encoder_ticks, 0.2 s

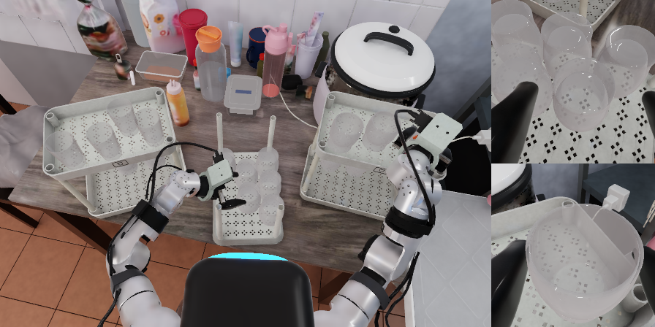R joints -80 -59 1 34 61 66 -53, 393 -404 344, 67 -65 -37, -70 -72 0, 69. L joints -60 41 -44 18 -41 28 -48, 362 14 159, 24 -79 -56, -96 -29 0, 71. Camera -4 6 907, 51 -1 -86, 1 -100 2
1136,1381,2061,2435,2747,2802,1449,69,1361,2519,1547,2254,1586,2366,1497,71

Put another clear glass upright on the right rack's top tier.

1139,1381,2059,2432,2749,2802,1447,56,1362,2517,1546,2260,1588,2363,1498,72
